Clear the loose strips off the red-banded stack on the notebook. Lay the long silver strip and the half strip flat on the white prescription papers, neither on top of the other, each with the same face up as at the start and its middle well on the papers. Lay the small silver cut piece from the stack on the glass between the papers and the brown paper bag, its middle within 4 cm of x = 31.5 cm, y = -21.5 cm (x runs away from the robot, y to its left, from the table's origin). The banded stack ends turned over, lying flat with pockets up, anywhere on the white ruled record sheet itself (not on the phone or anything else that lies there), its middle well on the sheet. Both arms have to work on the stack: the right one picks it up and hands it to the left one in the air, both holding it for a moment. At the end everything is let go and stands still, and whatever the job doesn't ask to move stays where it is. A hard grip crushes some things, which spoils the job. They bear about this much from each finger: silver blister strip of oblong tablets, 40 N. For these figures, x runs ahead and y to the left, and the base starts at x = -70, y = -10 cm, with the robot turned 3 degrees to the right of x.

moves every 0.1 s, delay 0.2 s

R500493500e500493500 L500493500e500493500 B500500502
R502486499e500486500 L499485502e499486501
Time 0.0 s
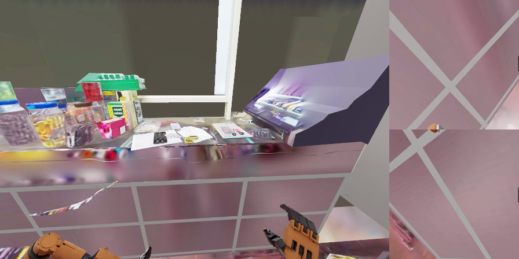C520 R610684364483580558402492483114e609645247 L403695345468524592595503532121e391643251 E500521

R502481500e500482500 L499481502e499482502
R501482500e500482500 L500481501e500482501
R501482499e500482500 L500481501e500482501
R501482499e500482500 L500481501e500482501
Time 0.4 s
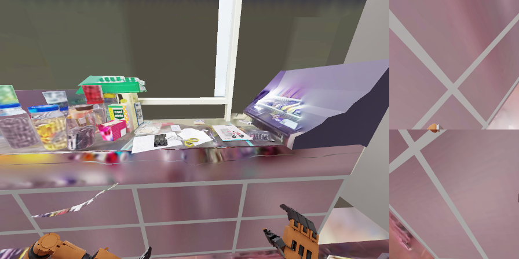C521 R607687364483580558402492483114e607648248 L401698346468524592595502532121e389646252 E500521

R501482500e500482500 L499481501e500482501
R502482500e500482500 L499482501e500482501
R501482500e500482500 L500482501e499482501
R501482500e500482500 L500481501e499482501
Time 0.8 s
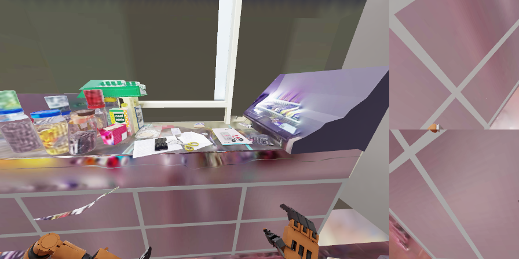C520 R608684363484580558402492484114e607645247 L402695346469524592595503532121e389643252 E500521

R502482499e501482500 L499481501e500482501
R501482499e501482500 L499481501e500482501
R501482500e500483500 L499481501e499482501
R501481500e500482500 L500481501e500482501
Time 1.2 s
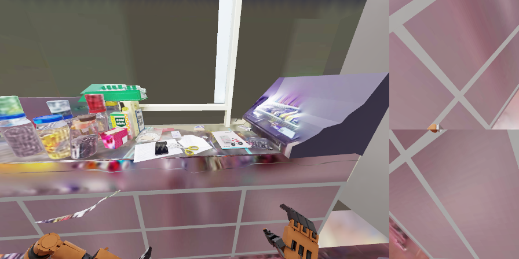C520 R613682362483580558402492483114e613643246 L407693343468524592594502533121e395641249 E500521

R501481500e500482500 L500481501e500482501
R501482500e500482500 L500482501e500482501
R502482500e500482500 L500482501e500482501
R502482499e500482500 L499481501e499482501
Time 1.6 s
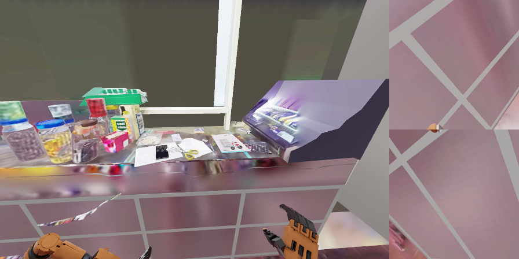C521 R608689362484580558402492484114e606650246 L402700347469524592595502531121e388648253 E500521

R501482499e500482500 L499481501e499482501
R501482500e500483500 L499481501e500482501
R501482500e500483500 L500481501e500482501
R501482500e500482500 L500482501e499482501
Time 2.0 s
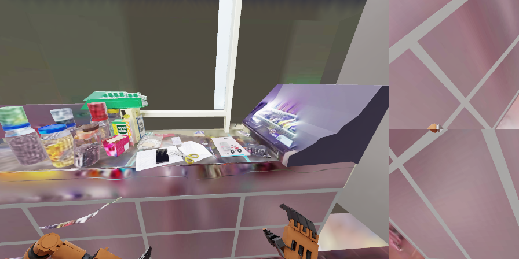C520 R610682362483580558402492483114e610642246 L404693344468524592595502532121e392641250 E500521

R501483500e500483500 L499482501e499483501
R501490500e500490500 L499489501e500490501
R502496499e500497500 L500496501e500496501
R502499499e500499500 Le500499501
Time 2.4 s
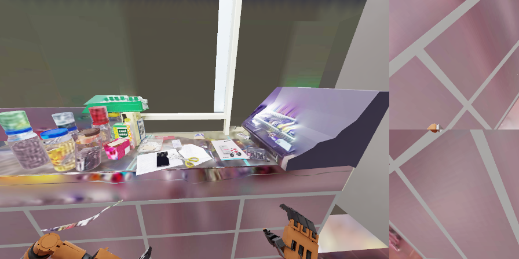C520 R609679361484580558402492484114e607640245 L402690345469524592595502531121e389638251 E500521

Re500499500 Le500499501
Re500499501 Le499499501
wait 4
R499493501499500500500 L503491503499498498491
R498486503498499499500 L506483505497496495491
R496472506496498498492 L514464512494491490496
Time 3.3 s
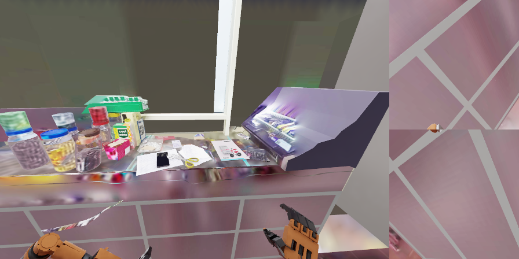C520 R608685364483580558402492483114e609646247 L402696344467525591594502533115e391645251 E500521

R495461507494498497492 L520450516491487486493
R495454508493497498496 L523440521492486484496
R495452509493497498494 L524439520492485483493
R494453509493497498496 L524439519492485483496
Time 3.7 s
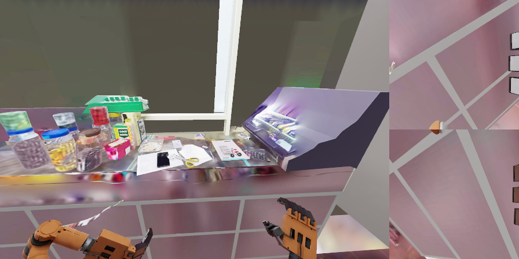C520 R606672366485584552402494481103e617645242 L407681349458540581587493548102e397643261 E500521

R493452509493497498493 L524438520491485483494
R493453509493496498496 L524438521491485483496e524479536
R493451510493496498494 L524438521491485484493e521478532
R492450510492497498496 L523438521492485484496
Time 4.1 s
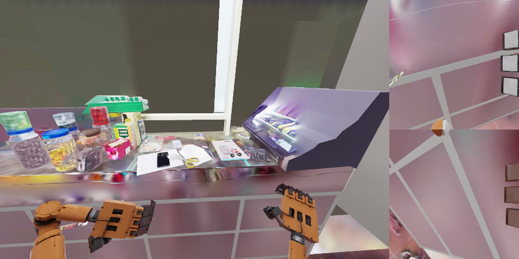C520 R603652370487590541403496478091e622644239 L417655356454563563570482569089e410636277 E500521

R491448511492497498493 L523438520492485483493
R490442512492496498496 L526440519491485484494
R489440513492495498493 L529442519491486485490e521478516
R489440514492495499496 L533445518492486486500e518483509
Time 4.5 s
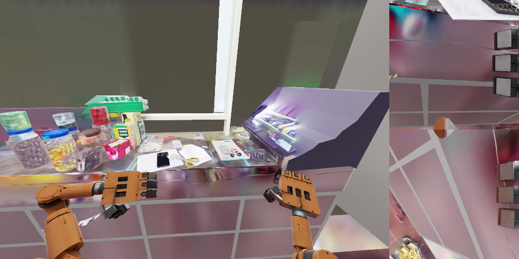C520 R601631373492596528403500475079e621643245 L427630364460581542547479586074e421626290 E500521

R488439515492496499494 L537446517493487486500
R488445514492497499500 L541452516493488487500
R488445515493496499500 L545453516493488488500e526484499
R490454513495496499500 L547457514494489490500e521489495
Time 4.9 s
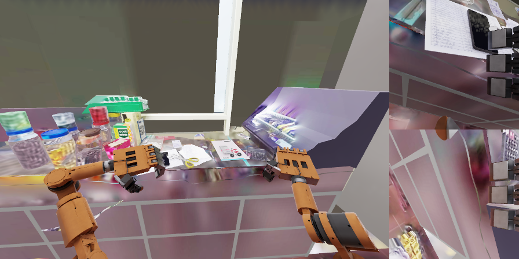C520 R598606379496599515405501470070e617639267 L442608372472593524524483596070e431616294 E500521

R492462510496497499500e485475542 L549460513495491491500
R495468509496499499500e484476536 L552460512494491490500
R494470509497499500500 L551460513494490490500e501498499
R495473507497498499500 L549462512495491491500e496497503
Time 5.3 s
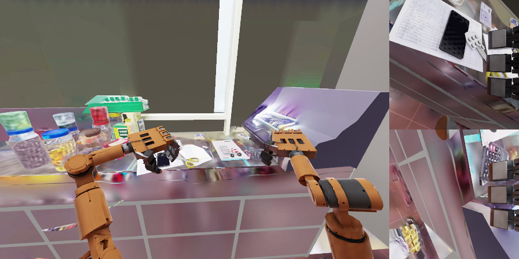C520 R595589384499600507406501467070e611629289 L462589378485598510506491599070e441610293 E500521

R495473507496498499500 L546464513496491492500
R497481505497499499500 L532474510497493495500
R497487504 L521482506498496497500e497494506
R498494502e490497503 L509492502e494499504
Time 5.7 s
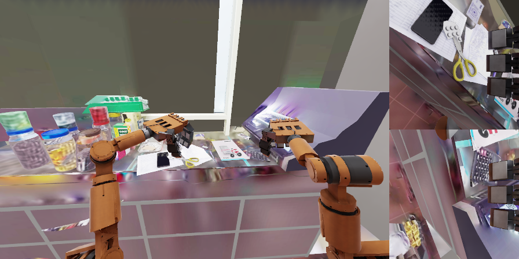C520 R594577387501600502406502465070e607619301 L482574382498600501493499600070e442608294 E500521

R499498500e492500500 L501498502
hold
hold
hold
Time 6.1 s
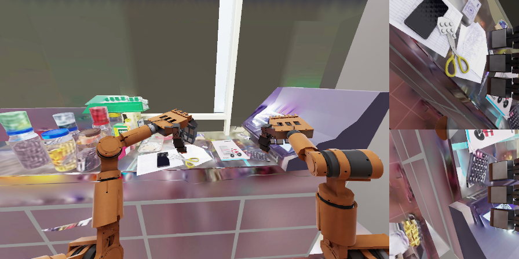C520 R593575387501600502407502464070e604617303 L486571383500600500491500600070e442607295 E500521

hold
B504503503
B508506506
B512509509
B514511510
B515512511
B515513512
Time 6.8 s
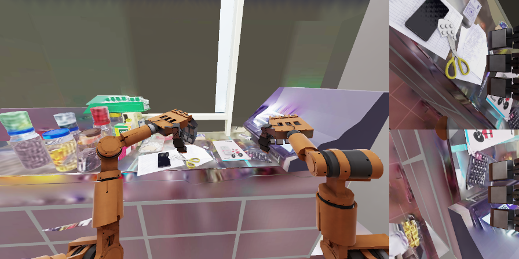C520 R593577386501600502406502465070e603619301 L486573383500600500492500600070e441609295 E500521

B516513512
B516513512
B516513512
B516513512
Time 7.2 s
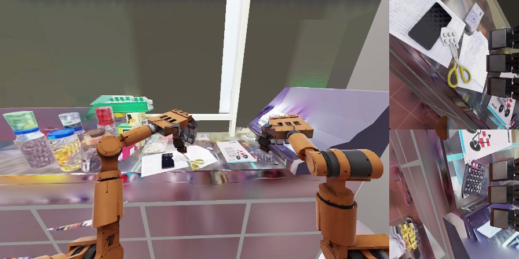C521 R590577392501600502407502464070e601619308 L483573388500600500491500600070e439609299 E500521

B515512512
B515512512
B515512512
B516512512
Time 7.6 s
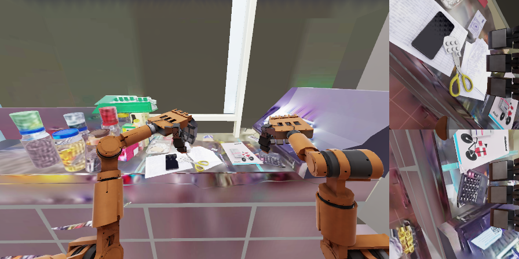C520 R592575388501600502406502465070e603617304 L486571385500600500491500600070e440607297 E500521

B516513512
B516513512
B516513512
B516513512
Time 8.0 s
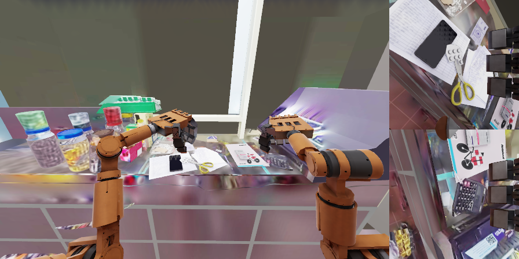C521 R594577385501600502406502465070e605619301 L488573382500600500491500600070e442609294 E500521

B515513512
B515512512
B515512512
B516512512
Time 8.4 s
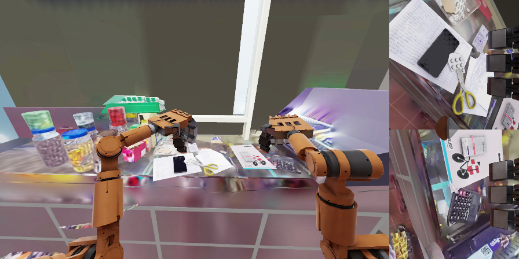C521 R594576387501600502406502465070e605618302 L488572383500600500491500600070e443607295 E500521

B516512512
B516513512
B516513512
B516513512
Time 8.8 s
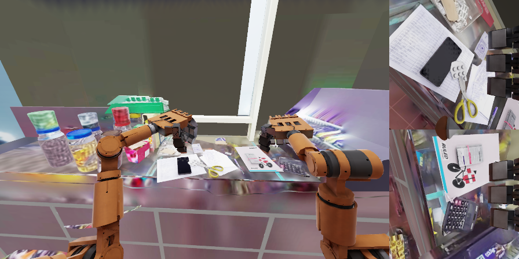C520 R591575389501600502407502464070e603617304 L485571385500600500491500600070e440607296 E500521

B516513512
B516512512
B515512512
B515512512
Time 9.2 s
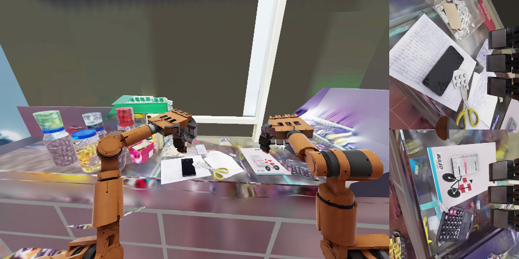C521 R596573387501600502406502466070e606615302 L490569385500600500492500600070e443605297 E500521

B515512512
B516513512
B516513512
B516513512
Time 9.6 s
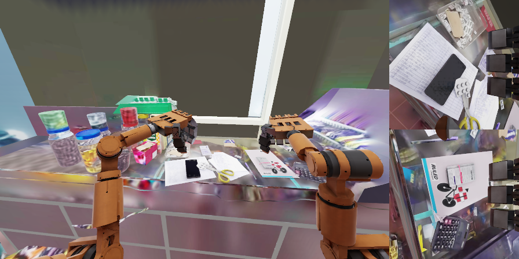C521 R592574391501600502406502465070e602616307 L485570388500600500492500600070e439606300 E500521

B516513512
B516512512
B516512512
B515512512
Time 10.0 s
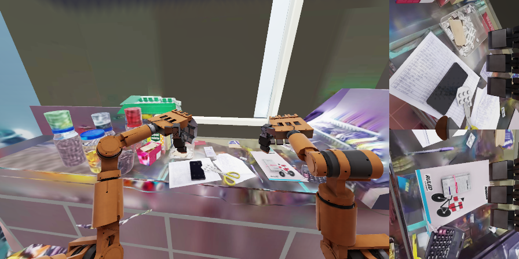C521 R592574388501600502407502464070e603615304 L485570384500600500490500600070e441605296 E500521

B515512512
B515513512
B516513512
B516513512
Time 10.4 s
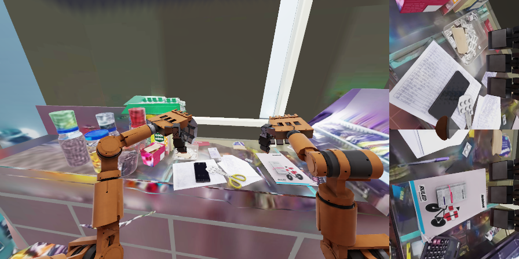C521 R592575385501600502407502464070e604617301 L486571381500600500490500600070e441607292 E500521

B516512512
B516512512
B512509509
B508506507
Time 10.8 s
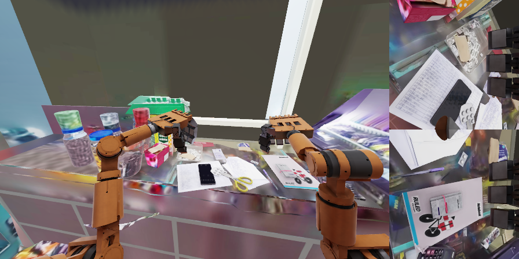C521 R594576383501600502406502465070e604618299 L487572380500600500491500600070e442608292 E500521

B504503504
hold
hold
hold
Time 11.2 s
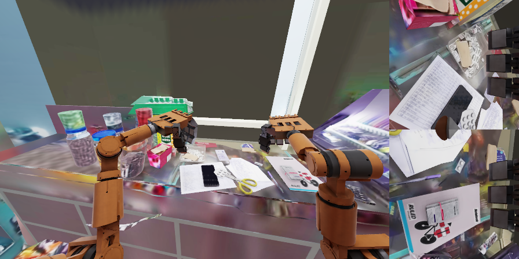C521 R596574389501600502407502464070e608616305 L490570384500600500490500599070e446606295 E499522

hold
E360584
E360584
E404541
E471507
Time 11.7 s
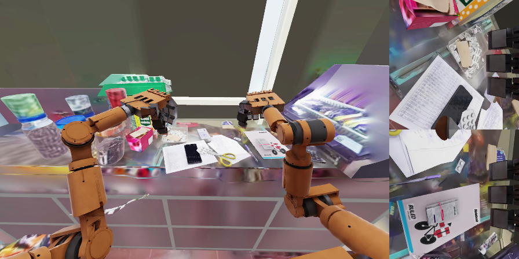C529 R571574400501600502413502451070e595616318 L467570381500600500476500597070e435606287 E489531

hold
hold
R504505502499504500500
R509510504499507499500
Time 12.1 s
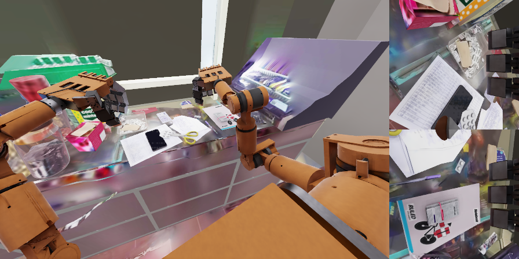C538 R511574411500600502434502425070e560616342 L419570358500600500445500583070e421606259 E472538

R518521507499515497500
R526530510498522496500e489512483
R531537511497526496500e487511482
R532538511498528496500
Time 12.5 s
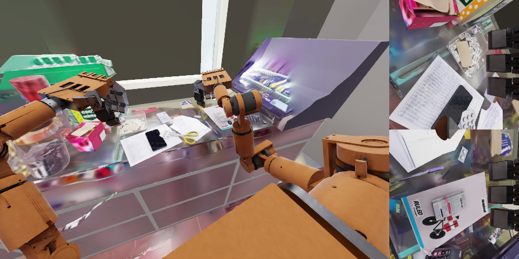C538 R517580414502600500423502436070e559618340 L419570358500600500445500583070e421606259 E472538

R532537511498527495500
R530534510498525495500
R521523507498518497500
R513514504499511498500
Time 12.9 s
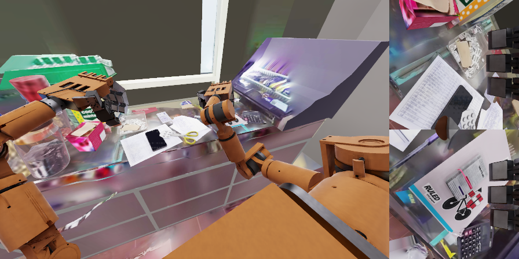C538 R529597419507600494405505471070e555621335 L419570358500600500445500583070e421606259 E472538

R506505502500505499500
R502501500e496500497
Re497501496
hold
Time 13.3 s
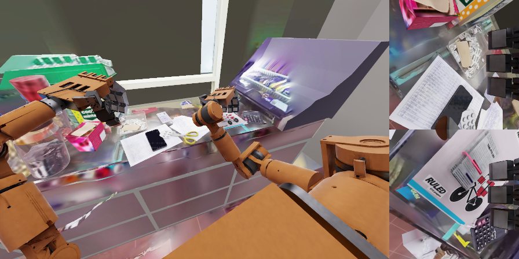C538 R534602421508599492401507485070e554620335 L419570358500600500445500583070e421606259 E472538

hold
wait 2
R505503500
R510505499
R522512498
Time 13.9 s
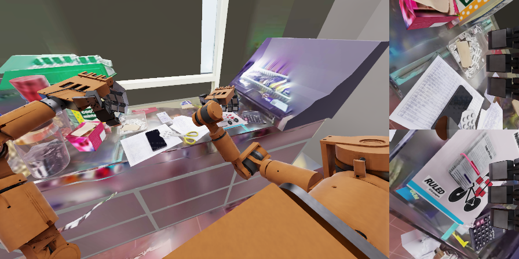C538 R534602421508599492401507485070e553620334 L419570358500600500445500583070e421606259 E472538

R531517497
R525521498
R516521499
R507515499
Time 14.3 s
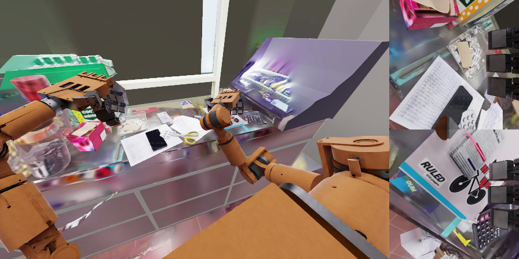C538 R543608420508599492401507485070e561626332 L419570358500600500445500583069e421606259 E472538

R502509500
R500504500
hold
hold
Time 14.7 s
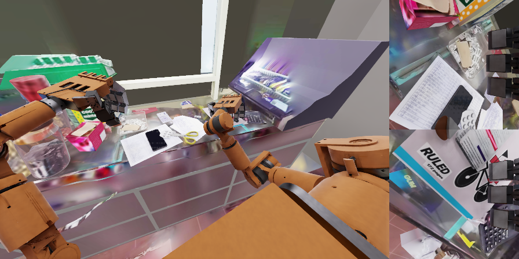C538 R546613420508599492401506485070e565629330 L419570358500600500445500583069e421606259 E472538

hold
R500500500
R500502500
hold
R500500500
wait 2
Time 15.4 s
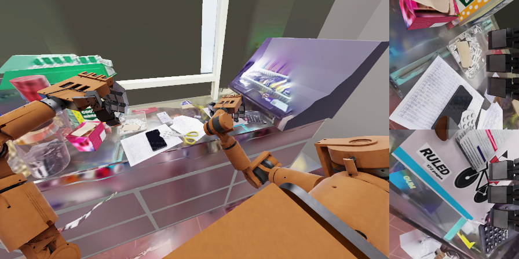C538 R546613420507599493401506485070e565629329 L419570358500600500445500583069e421606259 E472538

hold
R501499499499500502491
R503498499499501505491
R503499500499501504490
R502500500500500501487
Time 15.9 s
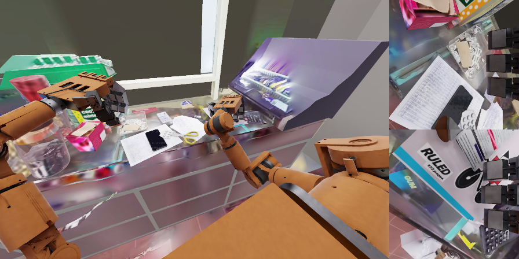C538 R546614420507599492401506484059e565629329 L419570358500600500445500583069e421606259 E472538

R500501500
hold
hold
hold
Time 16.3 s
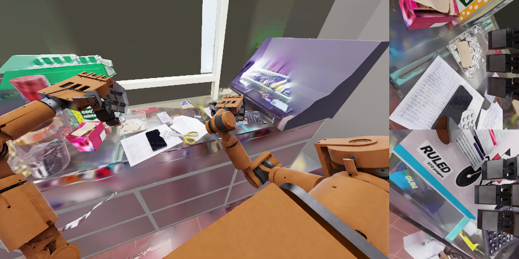C538 R547614420504599491401502485048e565629329 L419570358500600500445500583069e421606259 E472538

R500496500
R500493500
R497486500
R495480499
R494484498
R493489498
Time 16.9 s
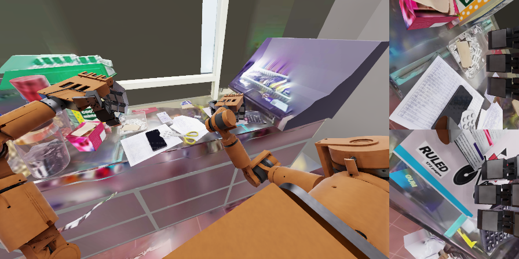C538 R547611420504599490401503485048e564628330 L419570358500600500445500583069e421606259 E472538

R496495499
R499498500
hold
hold
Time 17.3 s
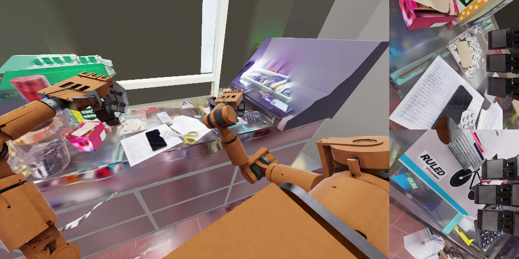C538 R545606419503600491401502485048e561626332 L419570358500600500445500583069e421606259 E472538

R494500504500498500500
R489500507500496500500
R478500515500490500500
R468500522500486500500
R462500526500484500500
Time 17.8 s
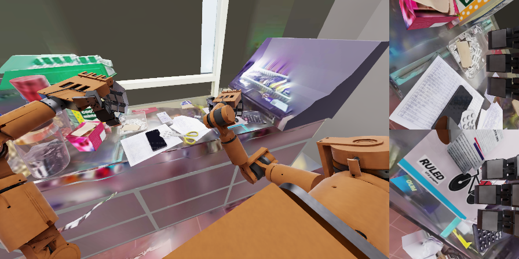C538 R541606421504599491402503480048e561625333 L419570358500600500445500583069e421606259 E472538

R461499527500483500500
R460499528500483500500
R460499528500483500500
R461500528500482500500
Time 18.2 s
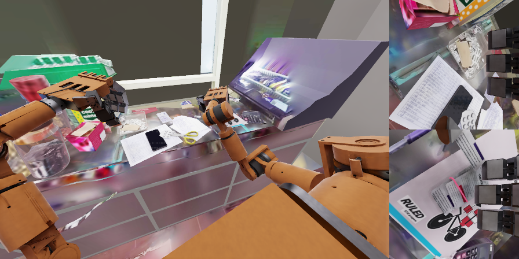C538 R527606430507599492408503461048e561623335 L419570358500600500445500583069e421606259 E472538

R461499527500483500500
R462500527500483500500
R461500527500483500500
R471508520500487501500
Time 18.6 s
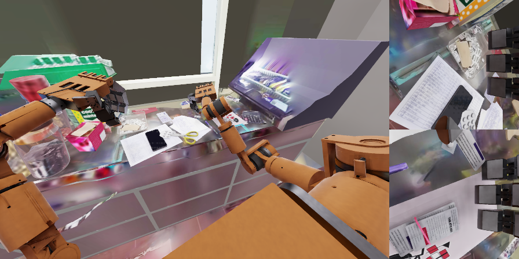C538 R510606442509599494421503439048e562619340 L419570358500600500445500583069e421606259 E472538

R479515514500491501500
R490519507500496500500e497504495
R497519502e496508490
R500514500
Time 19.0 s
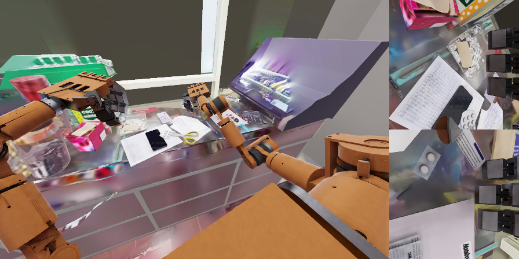C538 R497610451509600496435503424048e563616344 L419570358500600500445500583069e421606258 E472538

R500509500
R500503500500500500512
R500499500500500500512
R500498500500500500513
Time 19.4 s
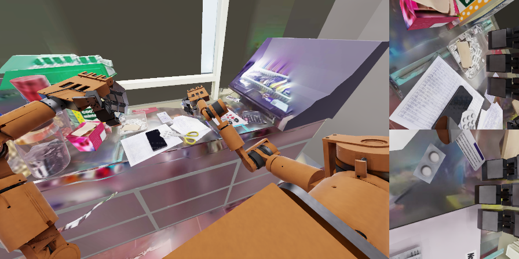C538 R497615451509599496435503424053e563618342 L419570358500600500445500583069e421606258 E472538

R500498500500500500511
Re495500497
Re495501497
hold
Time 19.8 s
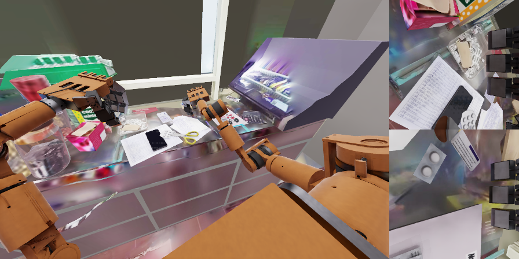C538 R497615451509599496435503424071e563618342 L419570358500600500445500583069e421606258 E472538

hold
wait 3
R500493500
R500487500
R504474498500499500500
